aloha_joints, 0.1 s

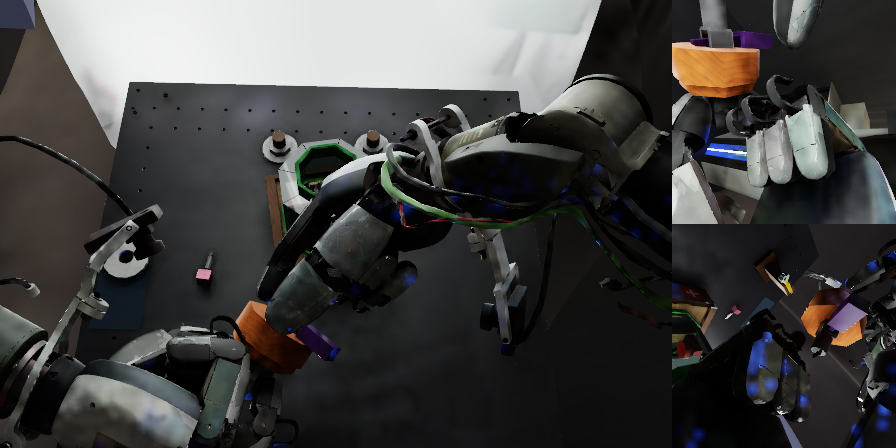R joints 2 -73 67 18 -54 0, 354 22 215, -30 95 1, -55 -19 81, 68, tips 37 118 69, 41 25 77, 23 74 2, 36 73 -13, 47 71 -29. L joints 24 -45 54 93 -76 62, 309 49 183, 28 -49 -83, -67 -71 19, 24, tips 34 -95 76, 32 -43 79, 25 -73 17, 41 -70 5, 56 -67 -8. Camera 165 -14 701, 46 -1 -89, -2 -100 0
[0.422, -0.784, 0.936, 1.620, -1.330, 1.090, 0.25, 0.034, -0.095, 0.076, 0.032, -0.043, 0.079, 0.025, -0.073, 0.017, 0.041, -0.070, 0.005, 0.056, -0.067, -0.008, 0.027, -1.267, 1.169, 0.307, -0.938, 0.006, 0.71, 0.037, 0.118, 0.069, 0.041, 0.025, 0.077, 0.023, 0.074, 0.002, 0.036, 0.073, -0.013, 0.047, 0.071, -0.029]

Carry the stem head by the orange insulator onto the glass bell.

[0.428, -0.779, 0.930, 1.601, -1.327, 1.092, 0.00, 0.034, -0.096, 0.076, 0.032, -0.042, 0.079, 0.025, -0.073, 0.017, 0.041, -0.070, 0.005, 0.056, -0.067, -0.008, -0.033, -1.203, 1.090, 0.328, -0.773, 0.015, 0.77, 0.037, 0.118, 0.069, 0.041, 0.025, 0.077, 0.023, 0.074, 0.002, 0.036, 0.073, -0.013, 0.047, 0.071, -0.029]
